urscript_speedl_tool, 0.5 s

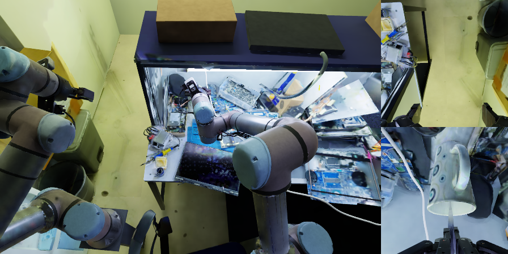R 45 792 748, -6 46 89, -100 1 -7, 7. L -389 578 488, 2 89 46, -100 -1 6, 87. Camera 992, 2 84 54, 100 -2 0

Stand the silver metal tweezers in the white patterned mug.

speedl(in_tool([0.021, 0.000, 0.043, 0.00, 0.22, 0.00]), a=5) # right
rq_move(235) # right
speedl(in_tool([0.000, 0.000, 0.000, 0.00, 0.00, 0.00]), a=5) # left
rq_move(1) # left
